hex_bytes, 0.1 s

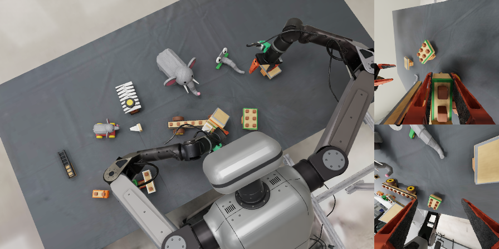R 305 1128 467, -29 91 -28, 92 35 19, 83. L 145 1163 198, 58 74 34, -51 66 -56, 31. Camera 1281, 0 98 21, 100 0 0

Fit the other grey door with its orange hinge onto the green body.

8288447F27CA81A7DC286800800800800800800CF3
